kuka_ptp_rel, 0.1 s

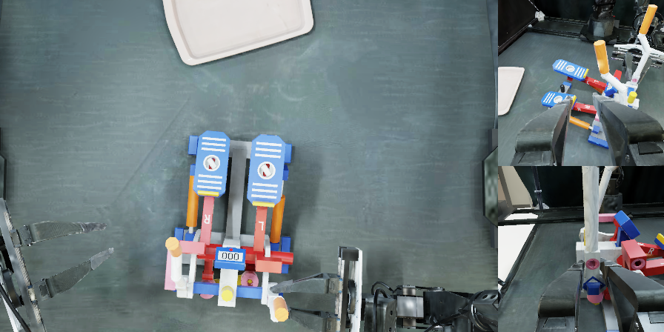R joints 38 23 49 44 -78 -12, -151 -45 116, 7 100 1, 100 -7 -1, 15. L joints -49 -31 54 -98 -63 72, -60 163 252, 29 -91 -29, -95 -31 3, 21. Camera 3 6 871, 3 -2 -100, 0 -100 2

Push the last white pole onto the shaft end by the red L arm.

R: PTP_REL {A1 -0.11, A2 0.02, A3 0.04, A4 -0.06, A5 -0.13, A6 1.79}
R: GRIP(0.0)
L: PTP_REL {A1 1.88, A2 0.91, A3 -2.35, A4 -0.67, A5 -0.74, A6 1.12}
L: GRIP(21.4)
